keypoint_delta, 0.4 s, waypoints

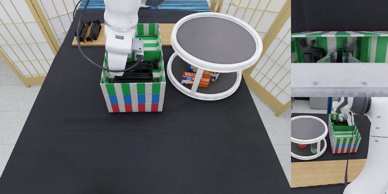R -93 411 443, -17 98 0, -1 0 100, 14. Camera 566, 0 81 59, 100 0 0

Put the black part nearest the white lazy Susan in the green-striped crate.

R497467508500500494500500503
